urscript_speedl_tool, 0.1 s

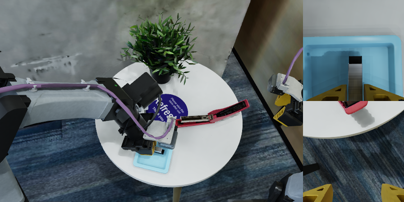R 356 630 375, -44 89 15, 32 0 95, 42. L 10 684 289, 42 90 -14, -26 -3 -97, 12. Camera 718, 1 84 54, 100 -1 0

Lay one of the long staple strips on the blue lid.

speedl(in_tool([0.000, 0.000, 0.000, 0.00, 0.00, 0.00]), a=5) # right
rq_move(139) # right
speedl(in_tool([0.000, 0.000, 0.000, 0.01, 0.02, 0.00]), a=5) # left
rq_move(238) # left
